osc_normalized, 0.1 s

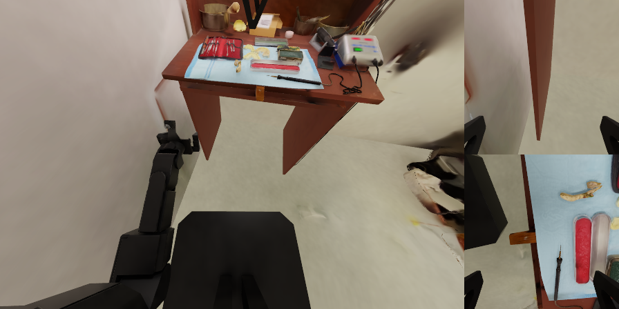R 644 -29 159, 0 0 -100, 97 -24 0, 99. L 559 222 -171, 94 -2 -34, -3 -100 -1, 100. Base. Camera 217 27 254, 50 -1 -87, 0 -100 1

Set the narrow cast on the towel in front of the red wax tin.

[0.000, 0.000, 0.000, 0.000, 0.000, 0.000, -0.98, 0.000, 0.000, 0.000, 0.000, 0.000, 0.000, -0.99, 0.030, -0.008, 0.003]
